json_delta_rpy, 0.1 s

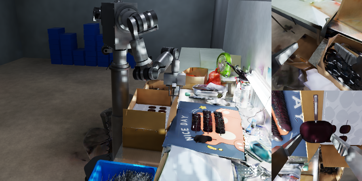R 288 -369 293, 1 0 -100, -84 54 -1, 57. L 509 432 291, 75 1 -67, -1 -100 -3, 78. Base. Camera -566 -1797 923, 35 87 -34, 93 -37 0

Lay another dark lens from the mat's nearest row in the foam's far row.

{"right": {"position": {"x": -20.3, "y": 4.7, "z": -16.6}, "grip": 0.59}}
